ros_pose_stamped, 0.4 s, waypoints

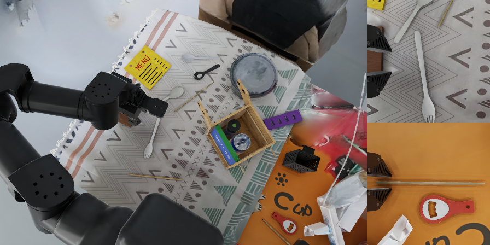R 154 -447 13, -1 0 -100, 97 -24 -1, 20. L 299 274 55, 0 0 -100, -100 -7 -1, 34. Camera 164 18 1035, 19 11 -98, 49 -87 0
right_pose: {position: {x: 0.1539, y: -0.4473, z: 0.0135}, orientation: {x: -0.787, y: -0.617, z: 0.003, w: 0.002}}
right_gripper: {position: 0.0195}
left_pose: {position: {x: 0.2991, y: 0.2736, z: 0.0548}, orientation: {x: -0.730, y: 0.683, z: -0.001, w: 0.003}}
left_gripper: {position: 0.0341}

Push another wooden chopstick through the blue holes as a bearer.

right_pose: {position: {x: 0.1537, y: -0.4477, z: 0.0150}, orientation: {x: -0.789, y: -0.614, z: 0.000, w: 0.000}}
right_gripper: {position: 0.0000}
left_pose: {position: {x: 0.2999, y: 0.2731, z: 0.0548}, orientation: {x: -0.730, y: 0.683, z: -0.002, w: 0.003}}
left_gripper: {position: 0.0356}
